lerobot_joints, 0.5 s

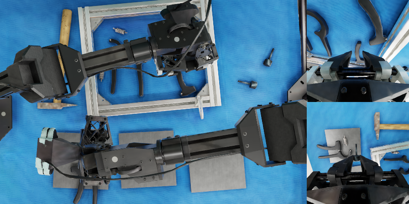R joints 10 46 -38 -6 62 17, -82 152 95, 3 35 -93, 100 -9 0, 18. L joints 15 60 -54 -9 93 -87, 108 -82 30, -20 10 -98, 19 -97 -14, 33. Camera 1 -3 836, 2 -1 -100, -2 -100 1
{"right_j1.pos": 9.6, "right_j2.pos": 46.1, "right_j3.pos": -38.0, "right_j4.pos": -5.8, "right_j5.pos": 61.6, "right_j6.pos": 16.6, "right_grip.pos": 28, "left_j1.pos": 14.8, "left_j2.pos": 59.8, "left_j3.pos": -54.1, "left_j4.pos": -9.3, "left_j5.pos": 92.6, "left_j6.pos": -86.8, "left_grip.pos": 52}

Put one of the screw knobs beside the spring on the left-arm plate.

{"right_j1.pos": 9.4, "right_j2.pos": 56.7, "right_j3.pos": -54.3, "right_j4.pos": -3.1, "right_j5.pos": 61.7, "right_j6.pos": 7.7, "right_grip.pos": 0, "left_j1.pos": 14.3, "left_j2.pos": 58.3, "left_j3.pos": -54.1, "left_j4.pos": -9.3, "left_j5.pos": 92.5, "left_j6.pos": -87.0, "left_grip.pos": 51}
